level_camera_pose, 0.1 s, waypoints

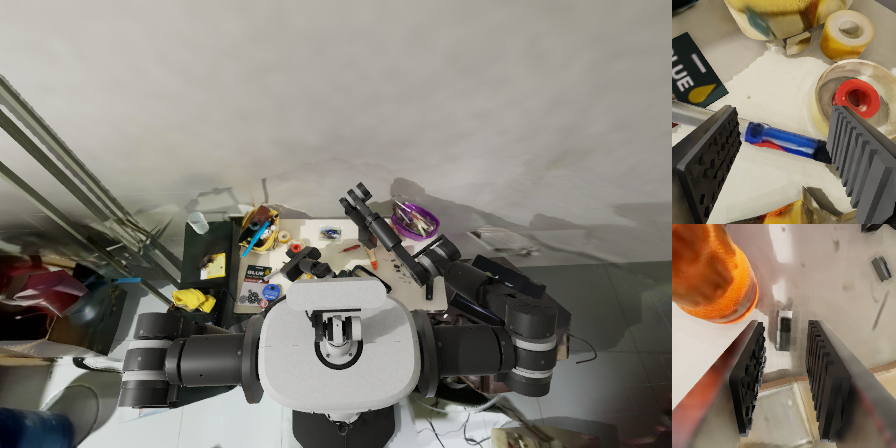R 149 1283 684, 48 88 -3, -5 0 -100, 21. L -203 1255 586, -48 73 48, 70 -1 72, 45. Camera 1327, -2 86 51, 100 2 0
R537821421548588497495500400021 L449814396452573548570499572045

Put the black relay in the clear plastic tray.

R540824421548588499497500400019 L450814397452574548570499572043
